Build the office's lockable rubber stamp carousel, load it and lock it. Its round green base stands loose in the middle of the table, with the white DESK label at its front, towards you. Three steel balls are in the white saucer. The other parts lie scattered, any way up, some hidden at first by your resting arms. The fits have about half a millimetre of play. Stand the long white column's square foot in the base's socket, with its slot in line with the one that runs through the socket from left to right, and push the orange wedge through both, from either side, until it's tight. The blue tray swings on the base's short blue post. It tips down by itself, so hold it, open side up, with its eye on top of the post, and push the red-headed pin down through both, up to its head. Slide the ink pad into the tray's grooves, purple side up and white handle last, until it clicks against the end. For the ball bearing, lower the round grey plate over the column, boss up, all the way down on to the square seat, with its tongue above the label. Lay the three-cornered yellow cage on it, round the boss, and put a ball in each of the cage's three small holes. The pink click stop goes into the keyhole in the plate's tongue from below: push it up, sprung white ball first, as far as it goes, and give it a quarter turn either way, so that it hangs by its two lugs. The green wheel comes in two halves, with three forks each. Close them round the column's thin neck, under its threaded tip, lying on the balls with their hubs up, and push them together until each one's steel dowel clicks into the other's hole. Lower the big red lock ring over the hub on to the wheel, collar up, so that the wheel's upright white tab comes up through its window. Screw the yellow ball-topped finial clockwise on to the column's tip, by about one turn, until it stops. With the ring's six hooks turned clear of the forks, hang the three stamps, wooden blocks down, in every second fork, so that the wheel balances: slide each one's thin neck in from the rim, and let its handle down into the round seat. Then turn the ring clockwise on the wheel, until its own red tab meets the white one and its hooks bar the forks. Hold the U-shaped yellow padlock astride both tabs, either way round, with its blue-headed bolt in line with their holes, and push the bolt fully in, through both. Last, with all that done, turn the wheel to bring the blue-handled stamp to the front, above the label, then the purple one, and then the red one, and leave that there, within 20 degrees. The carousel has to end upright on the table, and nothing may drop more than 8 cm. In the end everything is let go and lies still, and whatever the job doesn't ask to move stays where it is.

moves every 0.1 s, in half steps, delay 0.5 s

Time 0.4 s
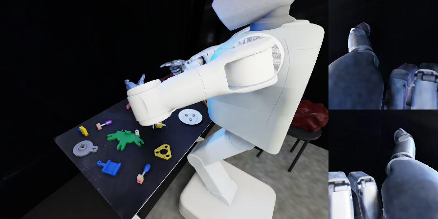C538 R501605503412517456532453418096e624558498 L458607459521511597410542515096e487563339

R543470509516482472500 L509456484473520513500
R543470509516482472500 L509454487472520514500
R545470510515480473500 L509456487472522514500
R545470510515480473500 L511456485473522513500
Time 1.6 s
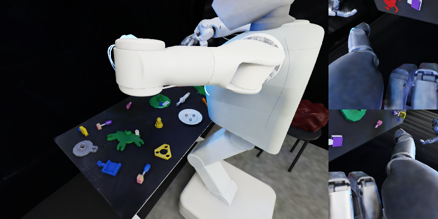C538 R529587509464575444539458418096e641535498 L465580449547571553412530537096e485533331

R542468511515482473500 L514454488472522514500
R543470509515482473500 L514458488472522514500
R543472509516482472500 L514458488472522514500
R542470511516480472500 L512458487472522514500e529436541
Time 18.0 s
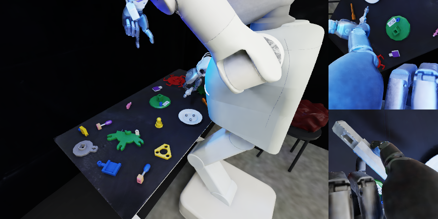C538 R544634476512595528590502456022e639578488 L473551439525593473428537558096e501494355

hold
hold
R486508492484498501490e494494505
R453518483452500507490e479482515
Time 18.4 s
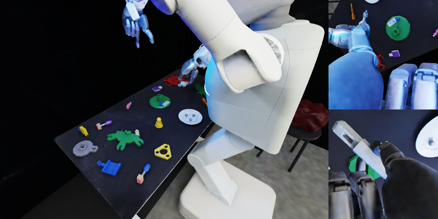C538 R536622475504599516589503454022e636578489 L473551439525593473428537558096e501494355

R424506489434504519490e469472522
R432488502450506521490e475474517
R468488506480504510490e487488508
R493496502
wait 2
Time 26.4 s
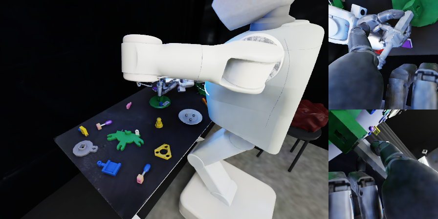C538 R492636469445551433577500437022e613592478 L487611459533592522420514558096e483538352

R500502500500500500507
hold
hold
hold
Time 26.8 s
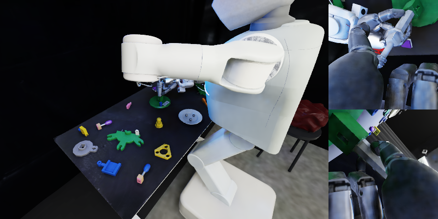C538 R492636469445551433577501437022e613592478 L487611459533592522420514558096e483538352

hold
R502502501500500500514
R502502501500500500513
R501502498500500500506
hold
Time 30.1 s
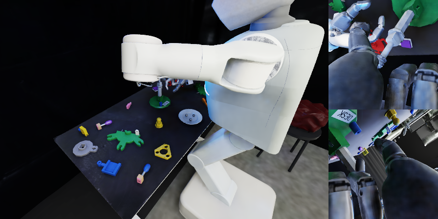C538 R511631468464568437591512460033e626579490 L487611459533592522420514558096e483538352

R588522505526472492500e521440518
R593522509523476492500e525442513
R593520509520478493500e528446508
R590514509516482492500e529452504
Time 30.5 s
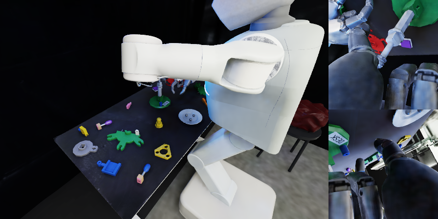C538 R523634463480583449598515486033e627567495 L487611459533592522420514558096e483538352

R584510507510484493500e530458502
R576508504509486494500e527466500
R564506500506490495500e526472499
R552504501504494495500e521478498
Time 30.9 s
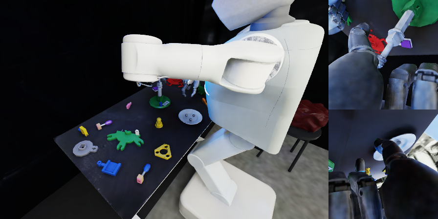C538 R543640464495593463599509509033e631555499 L487611459533592522420514558096e483538352

R538502498501494498500e517484497
R521500498e510492497
R507500498e503496500
R500500500
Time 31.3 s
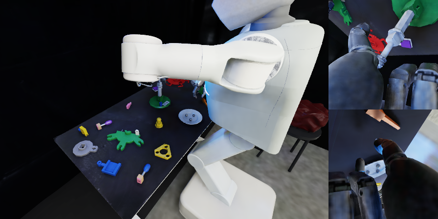C538 R560642465504595470598502521033e637546499 L487611459533592522420514558096e483538352

hold
hold
hold
hold
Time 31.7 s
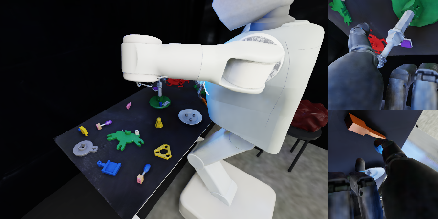C538 R567643465506596471597501524033e640544499 L487611459533592522420514558096e483538352

R502502501
R502504504
R502506504
R502506504
R502506504
R502506504
R502506504
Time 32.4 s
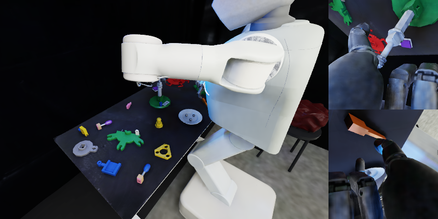C538 R567643465506596471597501524033e640544499 L487611459533592522420514558096e483538352

R502506504e488494503
R502506504e486492502
R500504507
R501506506
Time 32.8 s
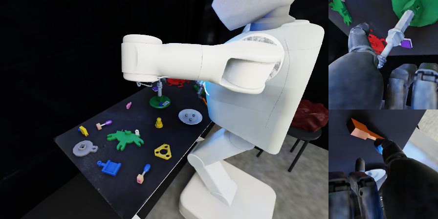C538 R567644466506596472597501524033e639544499 L487611459533592522420514558096e483538352

R502506504
R502506504
R502506504
R502506504
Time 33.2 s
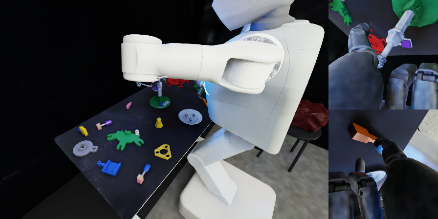C538 R568645467506596471597501524033e637543499 L487611459533592522420514558096e483538352

R502506504
R503506502e485494504
R503506502e483492503
R499506504498500499500
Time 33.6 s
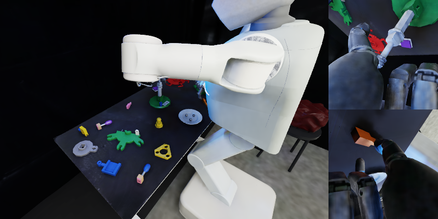C538 R568646468506596472597501524033e637543499 L487611459533592522420514558096e483538352

R499506504
R502506504
R502506504
R502506504
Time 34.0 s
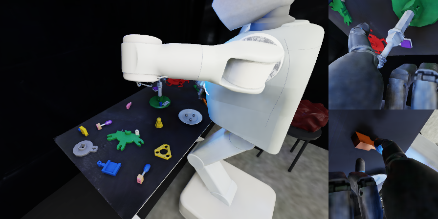C538 R569648468506596471597501524033e635543500 L487611459533592522420514558096e483538352

R502508501
R501508498
R501508498
R500508500e483494503
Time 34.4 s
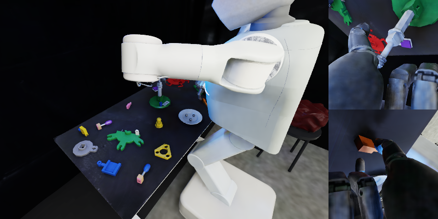C538 R569649470507595471597501524033e634543500 L487611459533592522420514558096e483538352

R500508500e482492501
hold
R501504498
R501506498
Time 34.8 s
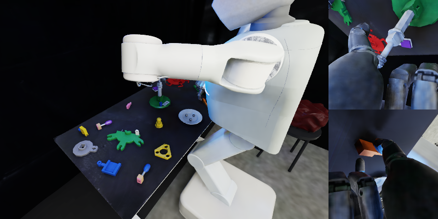C538 R569650470507595470597501524033e633544500 L487611459533592522420514558096e483538352

R501506498
R500506500
R500506500
R500504500500500500465
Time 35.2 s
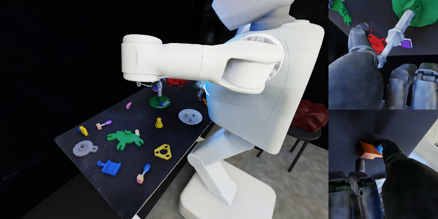C538 R569651469507595470597501524033e630543500 L487611459533592522420514558096e483538352

R500502500500500500465e490494500
R500500500500500500494e492494501
R500500500501500498494
R500502500501500498494
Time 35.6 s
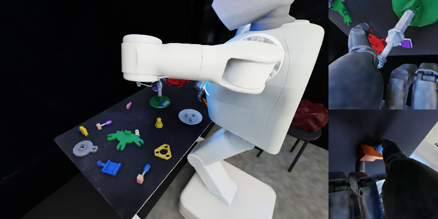C538 R569653469507595470597501524033e630544500 L487611459533592522420514558096e483538352

hold
hold
hold
hold
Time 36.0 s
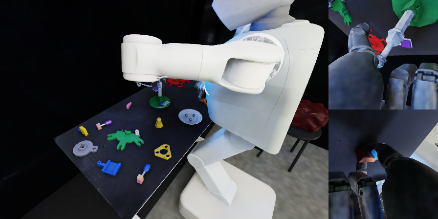C538 R569653469507595470597500524010e628543500 L487611459533592522420514558096e483538352

R500498500
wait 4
R500488500 L502508501506498499489
R500476500 L503518502510496497489
R500470500 L504522501510496497500
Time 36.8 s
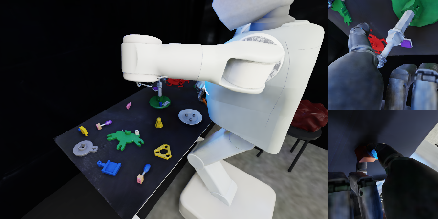C538 R569653469507595471597500524010e629543500 L487611459533592522420514558096e483538352

R500470500 L504522501510496497500
R502472501 L504522501511496495500
R502484501 L497522498510498497478e499502502
R500496500e492490501 L489524495506500499478e499498504
Re487490501 L485522497503500500492
L486524495503502500500
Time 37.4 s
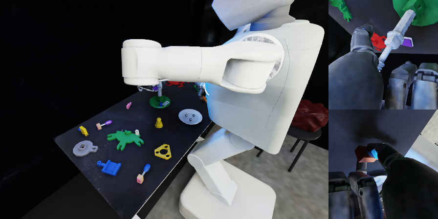C538 R569648469507595471597500524010e631540500 L488614459534590529419512557085e483541351

L489524495
L494514495501500498500
L493514500503502500486
L489520502503504502486
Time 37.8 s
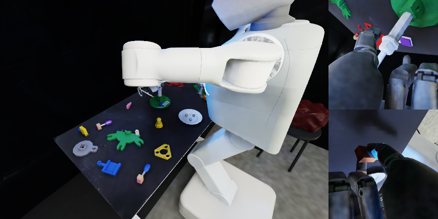C538 R569645469508595471597500524010e632538500 L487619459535587535418510556062e483542351

L490522503500506503494
Re487490501 L492520504500504503500
Re484490501 L497512500
L504504505503502502500
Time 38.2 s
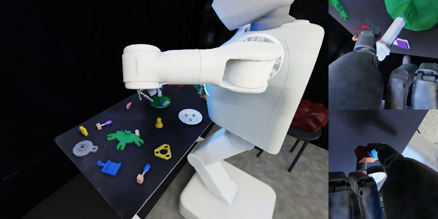C538 R569645469507595471597500524010e632538500 L484623458536586536419510557058e483545351

L509498512
L512500511503502502500
L509498512
L510500510503502502500
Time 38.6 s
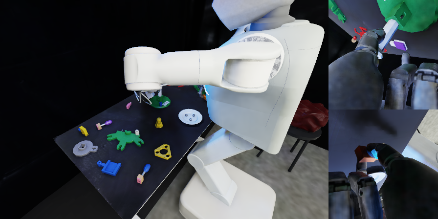C538 R569645469507595471597500524010e631537500 L482627458535587535420508560048e483547352

L508500509
Re487492501 L507500508500502503500
Re486490499 L505498506
L505498506503500502500
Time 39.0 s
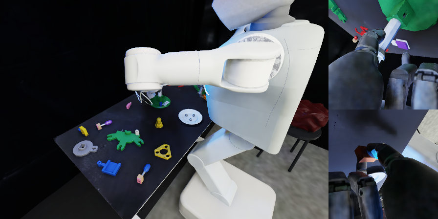C538 R569645469508595471597500524010e630537500 L484627460534586537421505561048e484547354

L505498506
L505500506
L505500506502502501500
L505500506
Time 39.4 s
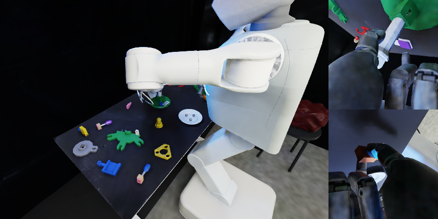C538 R569645469507595471597500524010e629536500 L486627462533587538421504562048e484548355

L505498506
L505498506500500503500
Re486492499 L504500505502502504500
Re484490501 L505500506
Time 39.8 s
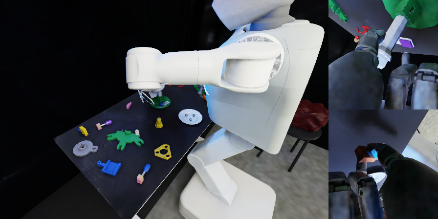C538 R569645469507595471597500524010e628536500 L487627463532586539421502562048e484548356

L505500506
L505500504
hold
hold
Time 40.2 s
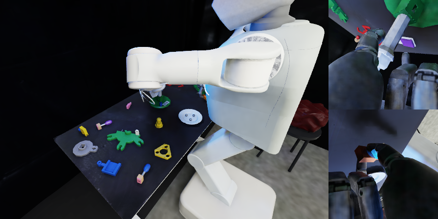C538 R569645469507595471597500524010e628535500 L488627464532586539422500562048e484548357

hold
hold
hold
R482502507500506503494e494504501
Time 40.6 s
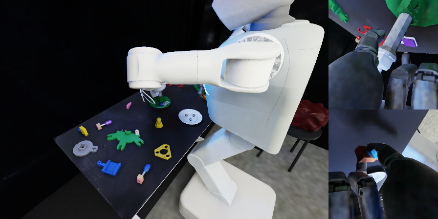C538 R569645469507595471597500524010e626534500 L488627465531586540422499563048e484548358

R438504524502522507494e483514503
R385504545506542509494e469524502
R347504559505560511494e456536500
R334500564501570513494e450546498
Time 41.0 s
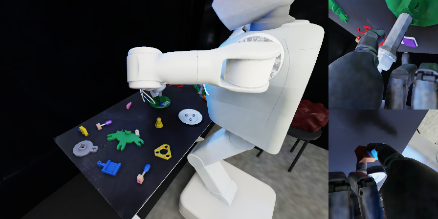C538 R569645469507595471597500524010e626535500 L488627465531586540422499563048e484548358

R341500565495576511494e450554493
R363502558490574507494e453556490
R394506546486566502494e461554489
R429510532484554498494e471544489
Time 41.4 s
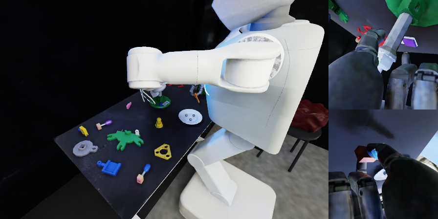C538 R550646476495596473600505500010e621538500 L488627465531586540422499563048e484548358

R464508518488532499494e483526493
R489504505496510499494e494510498
hold
hold
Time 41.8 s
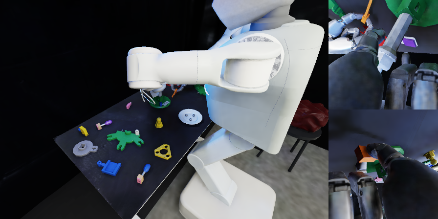C538 R518645490474594477584511447010e612549499 L488627465531586540422499563048e484548358

hold
hold
R497502498
R495502494
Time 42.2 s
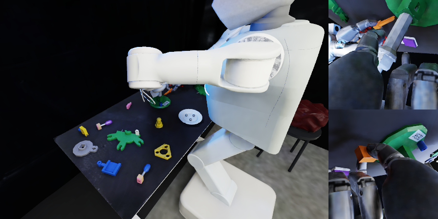C538 R511646493470593477572506431010e608554498 L488627465531586540422499563048e484548358

R495500494
R495500494
R495500494
R495500494
R495500494
R495500494
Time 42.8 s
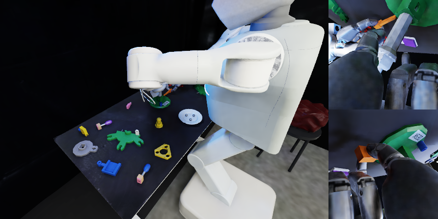C538 R510647492470593477572506431010e608554497 L488627465531586540422499563048e484548358

R495500494
R495498494
R495498494
R495500494
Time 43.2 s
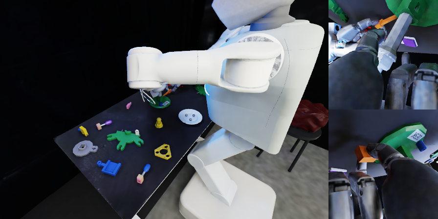C538 R509647491470593477572506431010e607554497 L488627465531586540422499563048e484548358

R495500496
hold
hold
hold
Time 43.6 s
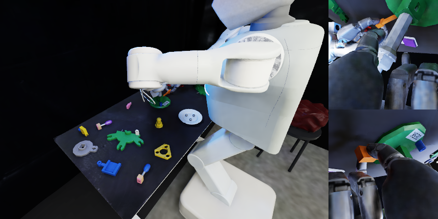C538 R508647490471593477572506431010e606555497 L488627465531586540422499563048e484548358

hold
L500502503
L500504503
L500506503
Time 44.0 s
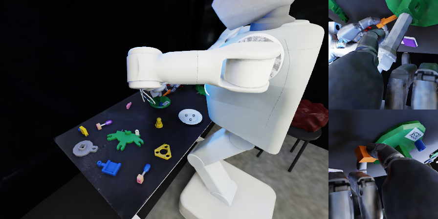C538 R508647489470593477572506431010e605555497 L488627465531586540422499563048e484548358

L503506502
L503506502502500501500
L502506504
L502506504
L502506504
L500506503
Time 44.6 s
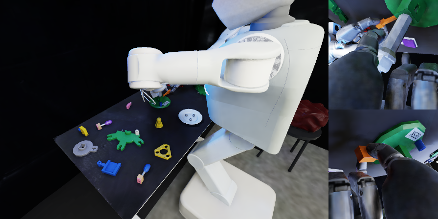C538 R508647489470593477572506431010e605555497 L489628466531586540422499563048e484549358

L502506501
L503506502
L503506502500502500500
L502506504
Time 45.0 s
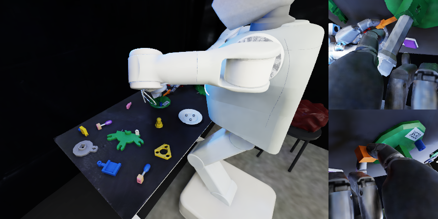C538 R508647489470593477572506431010e605555497 L489629467531586540422499563048e485550359

L502506504
L503506502
L502506501
L502506501
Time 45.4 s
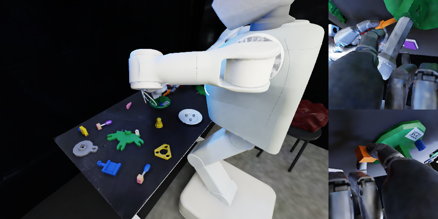C538 R508647489470593477572506431010e605555497 L490630467531586540422499563048e485550360

L503506502
L503506502
L502504504
L500502503500500500495
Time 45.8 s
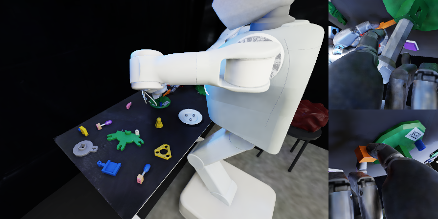C538 R508647489470593477572506431010e605555497 L490631468531586540423499563048e485551361

L500502500500500500495
L500500500500500500489
L500500500500500500489
L500500500500500500489
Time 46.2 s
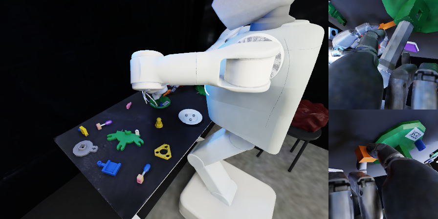C538 R508647489470593477572506431010e605555497 L491633468531586540423499563048e486552362

L500500500500500500489
L500500500500500500489
L500500500500500500490
L500500500500500500491
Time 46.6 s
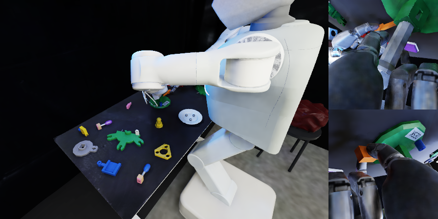C538 R508647489470593477572506431010e605555497 L491633468531586540423499563035e486552362

L500500500500500500495
L500500500500500500495
L500500500500500500495
L500500500500500500505
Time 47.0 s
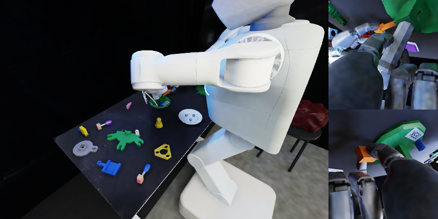C538 R508647489470593477572506431010e605555497 L491633468531586540423499563022e486552362

hold
hold
R496498495499502502494
R491496488496502502494
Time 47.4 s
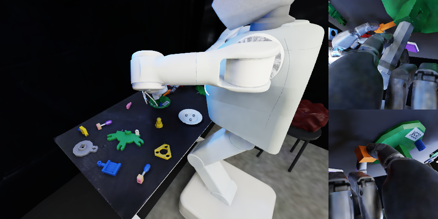C538 R508647489470593477572506431010e605555497 L491633468531586540423499563022e486552362

R489498485
R489498485
R491500486
R489500485
R488500486
R488500486
R488500486
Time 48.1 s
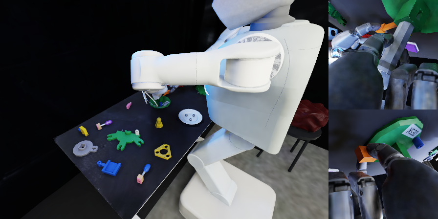C538 R506646487469592476571505430010e604555496 L491633468531586540423499563022e486552362

R488500486
R488500486
R488500486
R493500492
